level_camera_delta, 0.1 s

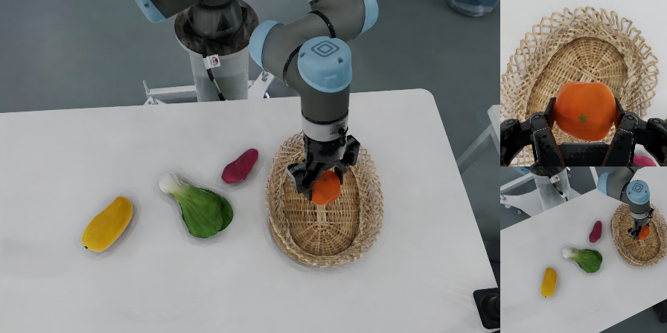R 147 748 342, 13 96 -23, -88 0 -48, 68. Camera 864, 0 89 46, 100 0 0

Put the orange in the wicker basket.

R513500501499500500460
